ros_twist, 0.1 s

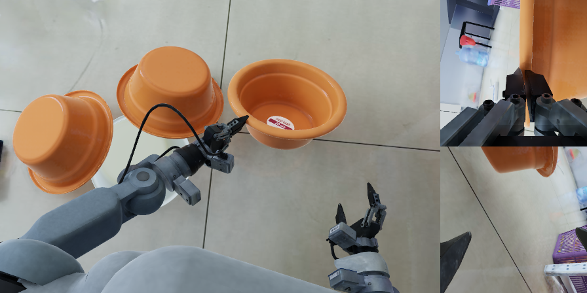R 337 -225 209, 88 24 -42, 48 -31 82, 101. L 425 67 244, 82 -53 -21, -34 -16 -93, 3. Camera 114 31 1196, 23 7 -97, 30 -95 0

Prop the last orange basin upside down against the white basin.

right_twist: {linear: {x: 0.000, y: 0.000, z: 0.000}, angular: {x: 0.00, y: 0.00, z: 0.00}}
right_gripper: {position: 0.101}
left_twist: {linear: {x: -0.079, y: 0.044, z: 0.087}, angular: {x: -0.34, y: 0.56, z: 0.06}}
left_gripper: {position: 0.000}
